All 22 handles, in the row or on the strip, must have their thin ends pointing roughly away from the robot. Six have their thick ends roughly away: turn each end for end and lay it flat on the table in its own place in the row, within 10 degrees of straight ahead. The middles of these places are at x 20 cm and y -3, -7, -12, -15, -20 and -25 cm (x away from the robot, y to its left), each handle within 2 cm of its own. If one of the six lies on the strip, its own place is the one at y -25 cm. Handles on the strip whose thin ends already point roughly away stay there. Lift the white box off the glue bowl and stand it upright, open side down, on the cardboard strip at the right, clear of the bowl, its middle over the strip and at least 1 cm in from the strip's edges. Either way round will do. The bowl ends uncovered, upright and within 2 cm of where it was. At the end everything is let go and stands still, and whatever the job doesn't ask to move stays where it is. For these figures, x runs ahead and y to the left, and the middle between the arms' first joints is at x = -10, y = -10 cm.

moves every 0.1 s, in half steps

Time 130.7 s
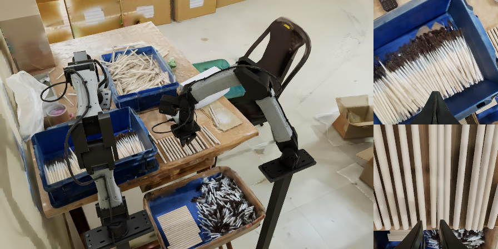C542 R497739480496600501590503544017 L427682464500591541600501498000

R489476483501506511500
R492484489501504506491
R494492497500504504491
R496498502499502503495
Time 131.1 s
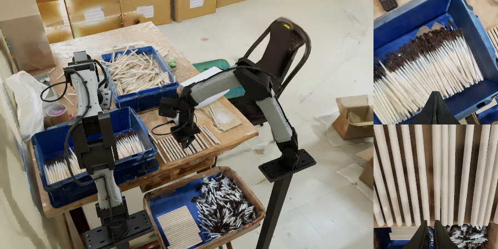C542 R497739477496600501590503543008 L427682464500591541600501498000

R499502503
R501508502500502500500
R503514501
R505518502498502496500
R507524501
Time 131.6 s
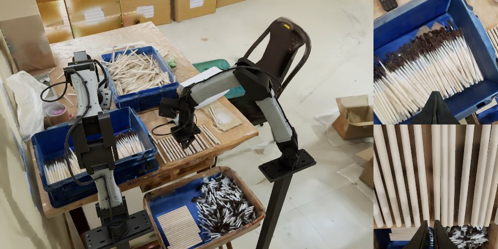C542 R497740477496600501590503543008 L427682464500591541600501498000

R505520502
R503514501
R501508502
R501508502
R501508502
R501506502
R501508502
R501506502
R501506502
R503506501
R501508502
R501508502
R501506502
R501506502
R501506502
R501508502
R503506501
R503506501
R503506501
R503506501
R503506501
R503506501
